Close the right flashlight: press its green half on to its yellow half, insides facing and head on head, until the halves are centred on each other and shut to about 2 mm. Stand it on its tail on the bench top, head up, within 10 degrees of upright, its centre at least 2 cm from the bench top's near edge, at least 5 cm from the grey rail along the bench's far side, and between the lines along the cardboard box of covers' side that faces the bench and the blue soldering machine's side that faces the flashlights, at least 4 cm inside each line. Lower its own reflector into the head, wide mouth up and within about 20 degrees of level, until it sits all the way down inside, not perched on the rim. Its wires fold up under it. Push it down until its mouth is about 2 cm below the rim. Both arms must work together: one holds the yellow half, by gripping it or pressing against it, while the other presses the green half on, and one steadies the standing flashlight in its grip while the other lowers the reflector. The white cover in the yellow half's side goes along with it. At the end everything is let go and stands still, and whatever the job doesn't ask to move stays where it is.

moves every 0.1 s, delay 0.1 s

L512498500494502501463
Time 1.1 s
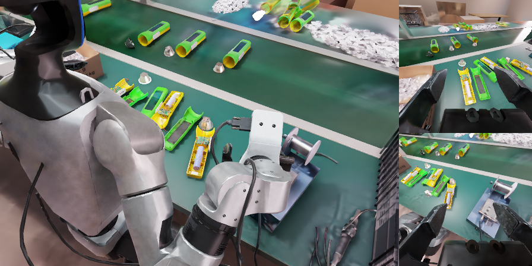C548 R524608337508557582599507486083e491602279 L416611423577528557561495421082e391621363

L525495500488504502463
L544495500481504504477
L556499499477503504494
L561508497476501505500
L562515494476499505500e497473534
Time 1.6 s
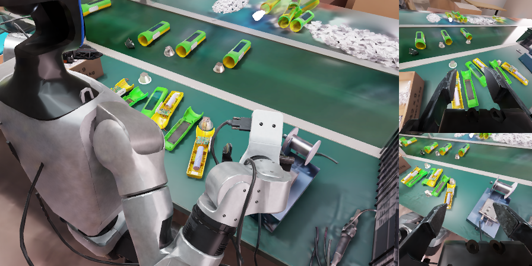C548 R524608337508557582599507486083e491602279 L433610427577544547559481422045e392617376

L569517486479499503500e508483528
L577515485481497502500
L578519483483494501500
L572525483485493502500e534505514
L561531486489492505500e534509504
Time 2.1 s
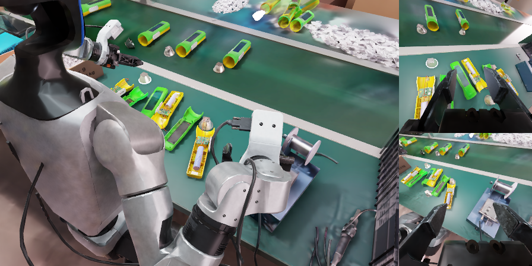C548 R524608337508557582599507486083e491602279 L462620423571558540565466432045e402615384

L554531490494491505500
L553531489496491505500
L549532491498490506500
L543528491499492506500
L537525491499493506500
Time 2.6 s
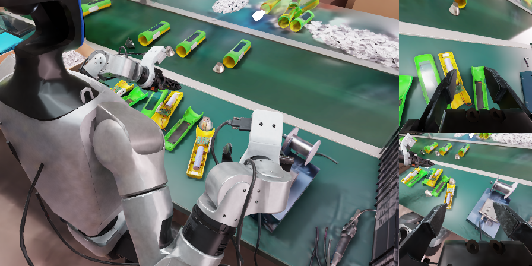C548 R524608337508557582599507486083e491602279 L484637416561568541576465445045e418620381

L527516493500496504500
L521510494500497502500
L513501498
L510495499
L507491501502501498500
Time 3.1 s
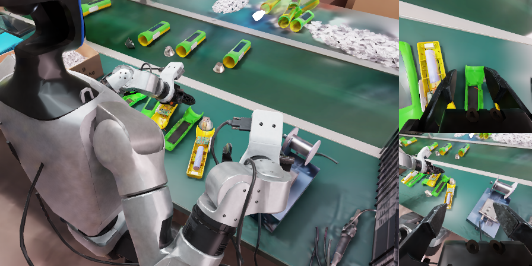C548 R524608337508557582599507486083e491602279 L490644413554573542581469450045e425621378

L507490501502501498500
L507490501502501498500
L507490501502501498500
L505493500
L503496500
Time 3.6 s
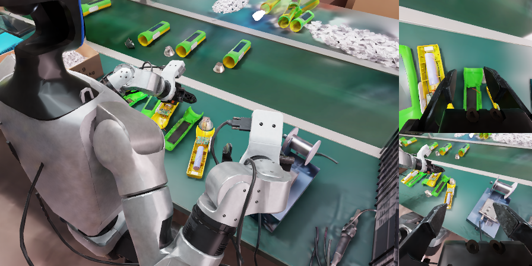C548 R524608337508557582599507486083e491602279 L491642414555571543580469449045e426621378

L502497500
L501498500
hold
hold
hold
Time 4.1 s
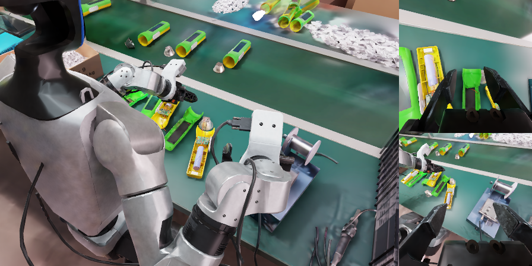C548 R524608337508557582599507486083e491602279 L492642414556571544580469449045e426620378

hold
L498503500499501503471
L497506499498502505471
L497516500496502509483
L497524502495502511500
L498527503496501509500
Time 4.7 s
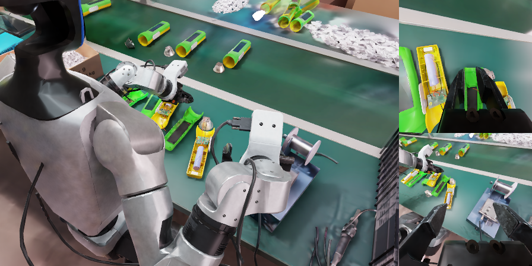C548 R524608337508557582599507486083e491602279 L491645414550576540581474448016e427619380

L500525502497501506500
L501519502
L502513502
L501507502500500500484
L500503502500500500484
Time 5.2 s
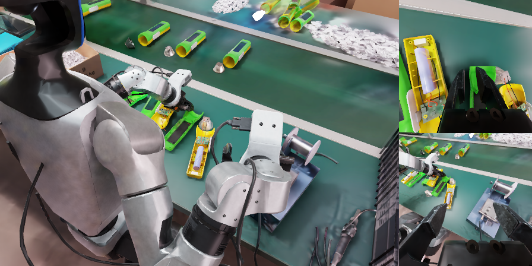C548 R524608337508557582599507486083e491602279 L492653414547580537582477447005e429618381

L500500501500500500495
hold
L499501501
L499501502
L499501501
hold
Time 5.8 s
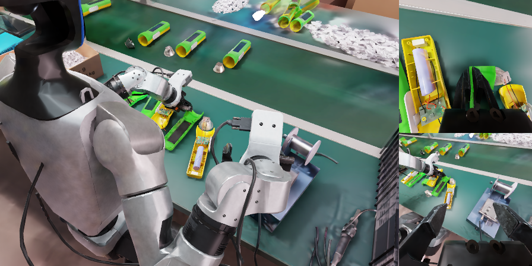C548 R524608337508557582599507486083e492602280 L492653414547580537581477447003e429618381

hold
hold
R492500512500497504481 L499493501501499499497
R484500524500494509481 L500485500502499498497
R470502541503489519490 L503470500503500488497
R462507549505488528500 L506461499503501478497
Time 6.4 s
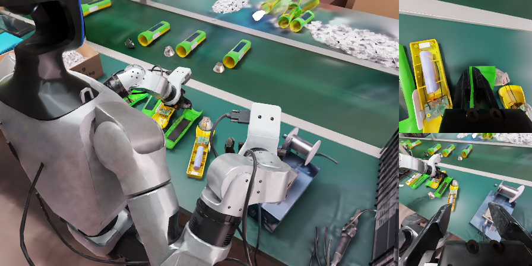C548 R520608345499555584598515491064e496604285 L492649415549577540582476447003e427619380

R459511549506489534500 L508457499498503469497
R460515544506490537500 L510456499494505464497
R463513538508491537500 L510459499490507462497
R468510536510493534500 L510462498488508462497
R473510532510495531500 L509465499487508462497
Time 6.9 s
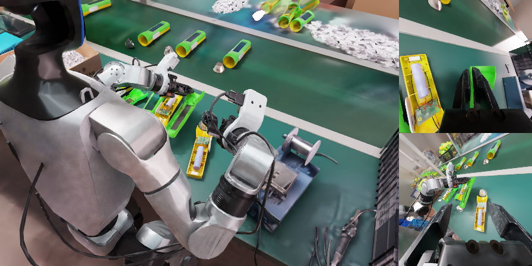C548 R506612365466533588578562507064e500612299 L495633415583547530556436447003e419621379

R475509530510496529500e485514511 L507469500485509463497
R479507528511497527500e486510506 L505472501485509464497
R479504527512497528500 L504473501484509464497e505500500
R480503526513498528500 L504474501484510464497
R481504524512498527500 L504475502484510465497
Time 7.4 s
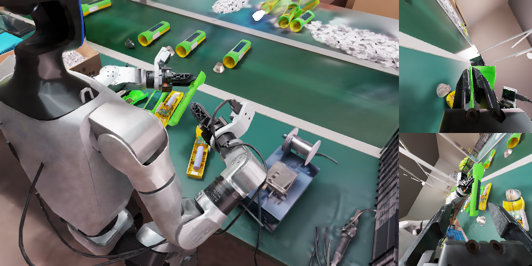C548 R497617376456502590543588519064e492619305 L498622415599501511505408461003e418621380

R484504521511499523500 L502479502486510470497
R486502519510499520500 L501482501487508473497
R489499514508499514500 L501487500490506480497
R490497511506498510500 L501492499492505485497
R492495507505498505500 L500495500496503492497
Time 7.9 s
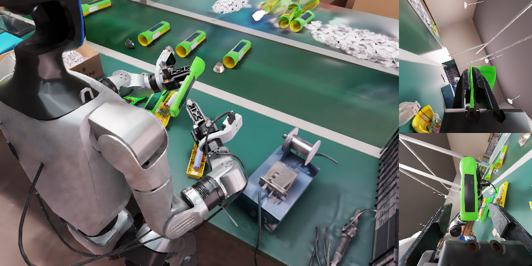C548 R493621382461481590517595527064e486622310 L499615415594466503467408478003e424618383

R494493505504498502500 L500497500498501496498
R495492503504498500500 L500497499
R495492503503497499500 L500496499
R495492503503497499500 L500496499
R495492503503498500500 L500496499
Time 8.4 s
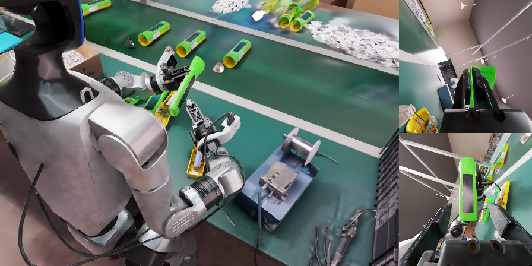C548 R493621383461479590515595528064e486623311 L499615416593464503465408480003e425617384

R496493502503498500500 L500496500
R497494501 L500497500
R498496501
R499498500
hold
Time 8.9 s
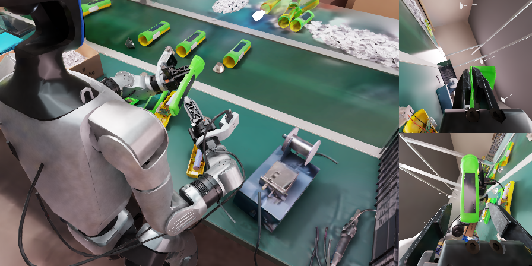C548 R492619384459477588515594531064e486623312 L499615415593463503464409480003e425617384

hold
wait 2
R497499508
R493498515498500500500
R490497522
R488496523
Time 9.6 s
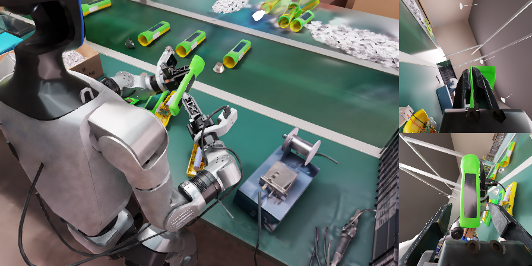C548 R490618388459478589515594530064e485623314 L499615415593463503464409480003e425617384

R491497519
R492498515
R496500508498500500460
R498502504498500500460
R498501501499499500460
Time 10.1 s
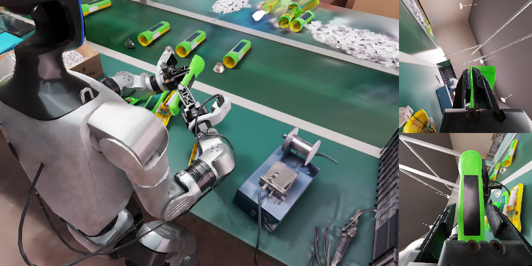C548 R487617394459479589516594529041e484624319 L499614415593463503464409480003e425617384

R498500501500499500460
R498500501500499500460
R498500501500499500460
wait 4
L500501499500500500516
L500501499500500500516
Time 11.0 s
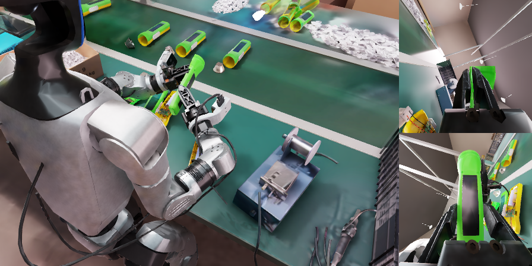C548 R487617394459479589515594529041e484624319 L499614416593463503464409480006e425617384

L500501500500500500512
hold
hold
hold
hold
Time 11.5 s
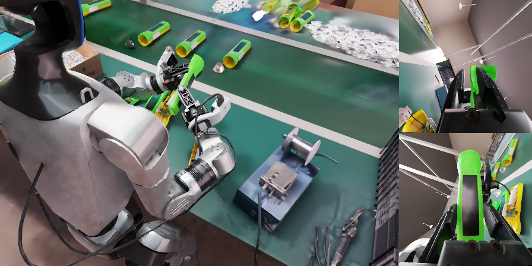C548 R487617394459479589515594529041e484623319 L499615415593462503464409480018e424617384

R503502494499500499490 L489506498502500502500
R507504489498501497490 L479511495503501503500
R510506483493501486490 L474515487511504510500
R513506480488502475490 L476516480518506516500
R515507477485503468490 L480518473524507520500
R516508476485503467490 L483519469525507521500
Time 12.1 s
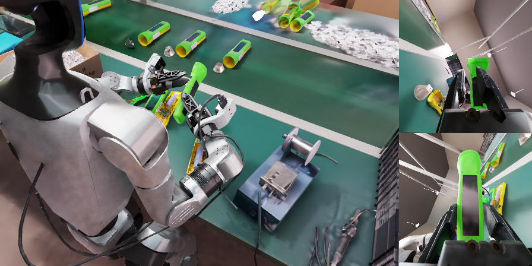C548 R491621387458503591539591516041e488622314 L489621410598480493479409465018e414619382

R518511475485503467490 L486521466525507522500
R518512474484504467490 L488522464525507522500
R519515474483504467490e515487472 L491524463525507522482
R520516474483504466490e515485471 L492525464525506522482
R518516477484503467490 L495527465525506522494
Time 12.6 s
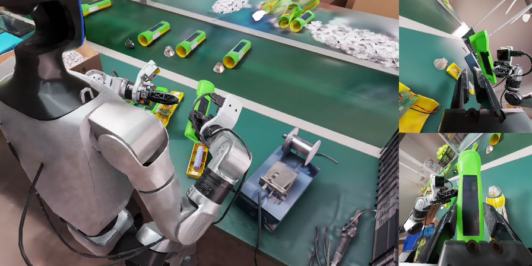C548 R499628376474545585580560493041e493619305 L485631394596519481502426433000e404621378

R516516480486504468490 L498528466525506522500
R518520480484505466490 L501529469525506523500e509506493
R517522480483505465490e505489484 L502531471525506523500e518508493
R513521485485504469490e506490487 L504528478523505521500
R509519488488504474490 L504526486521504519500
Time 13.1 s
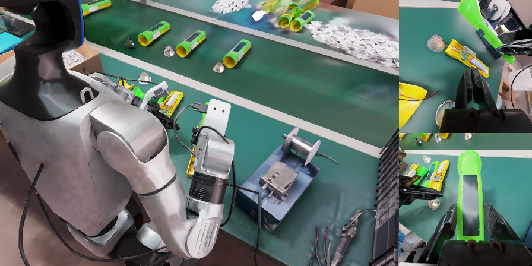C548 R504637368505569572598512482041e496615298 L486642380582555486513458410000e407622376

R506513494494503485490 L503521491515503515500
R506510494497502492490 L502517494511502512500
R507505496499502496490 L499512498506500507500
R507502497500502497490e503494494 L498507500502499504500
R507501498500503498490e504495496 L498504501
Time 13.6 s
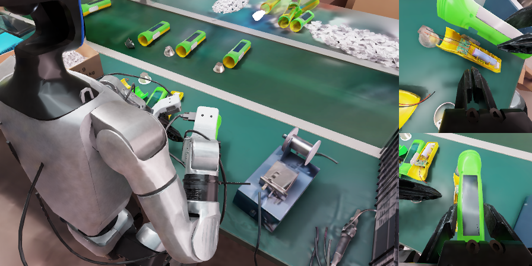C548 R504641367514571569598499481041e497613296 L488647377573568492513475404000e414623376

R507501497500503499490 L498503501
R505501498 L499502501
R507501497
R506500498
R505500498
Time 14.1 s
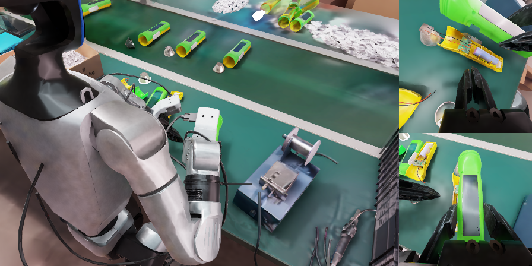C548 R505641367515571568598499480041e497612295 L488648377572569493514475404000e414623376

R503499499
hold
hold
hold
hold
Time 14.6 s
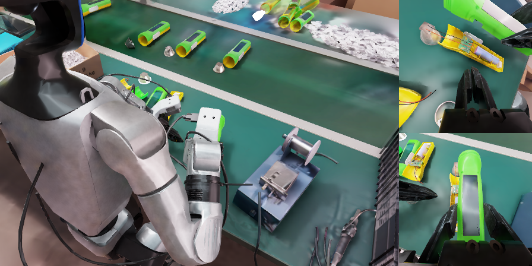C548 R506641366516571568598498478041e497612294 L488648377572569493515475404000e414623376

R499501500 L503503500
R498502501 L506506499
R495504502500499499490 L512510498
R494506502 L516512498
R494506502 L517510499
R494506502501500499490 L516508499
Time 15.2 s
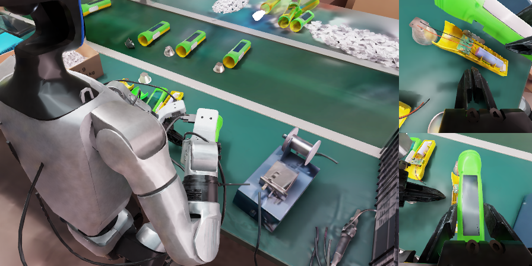C548 R504642367516571568598498479041e497612294 L492653377572569493516474405000e416623375

R495505502 L513503499
R496504502e503496498 L510501498
R498503501e504496498 L506499499
R498502500 L504498500
R497500501 L503497500
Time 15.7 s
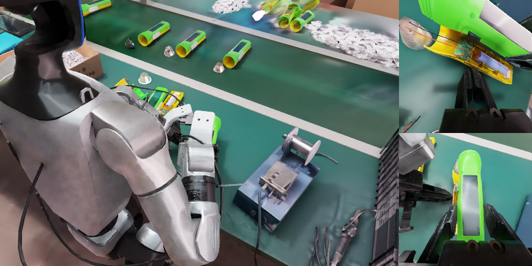C548 R503644367518570569598496479041e497612294 L495655376571570493516474405000e419623375

R498501500 L503497500
R498501500 L503497500
L503497500
L503497500
L502498500
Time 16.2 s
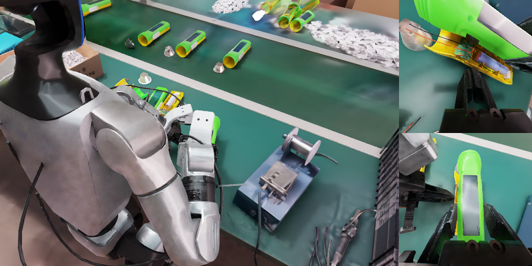C548 R503644367517570569598497479041e497612294 L496654376572569493515474405000e420623375

hold
hold
hold
R493505502501502501490
R486511504501504502490
R489512503500503501490
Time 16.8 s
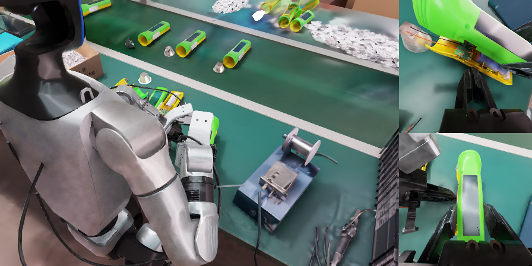C548 R500645368517570569597499477041e496613294 L496654376572569493515474404000e420623375

R496511502
R500510500
R500509501
R500507499
R500505498
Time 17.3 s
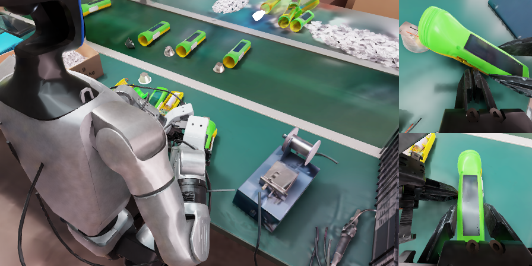C548 R499649369518570569597499475041e494614294 L496654376572569493515475404000e420623375

R499506496498500500490 L501500500
R500507495 L502500500
R498508493496499501490e504497498 L503500500
R497510492496499501490e504496497 L503499499
R496511492495499502490 L502499499
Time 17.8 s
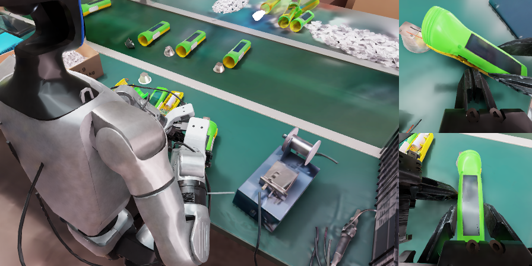C548 R500650368519570569597499475041e494613293 L496654376572569493515475404000e420623375

R496513490494499502490 L501499499
R495512491494498502490 L501499499
R496509493495498501490
R496509493495499501490
R496509493495499501490
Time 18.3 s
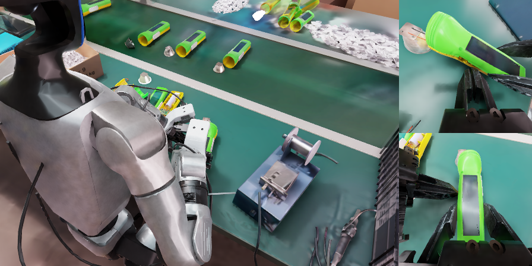C548 R500651368519571568597499474041e494613293 L496654376572569493515475404000e419623375

R496508493496499501490
R496508494496499501490
R496508494496499501490
R497508493495499501490
R498504497498500501490 L493494501
R499500502500500501490 L484489502
R498500502 L473483503
R498499501 L464484505
R498498500 L467485504
R498496500 L472488503
